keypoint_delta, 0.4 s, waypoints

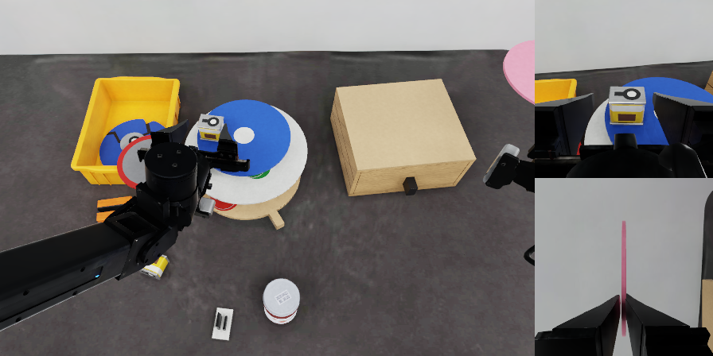R 387 426 361, 25 1 97, 0 100 -1, 4. L -105 542 422, 14 25 96, 99 0 -14, 60. Camera 734, -1 86 51, 100 1 0

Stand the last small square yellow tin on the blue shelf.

R500500500500505500500496500 L475499458506520492497516497
